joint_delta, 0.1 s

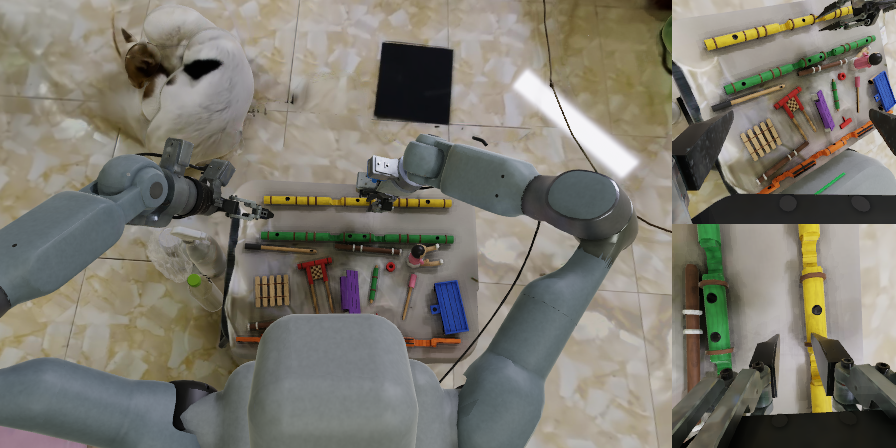R joints 42 58 -104 88 63 -22 -33, 511 -94 49, 7 33 -94, 100 -7 5, 27. L joints -101 -43 141 -118 -144 40 7, 405 153 278, 18 -50 -85, -35 -84 42, 101. Camera -4 -2 1285, 35 -1 -94, -1 -100 0

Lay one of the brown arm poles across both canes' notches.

R534408481678491454619499
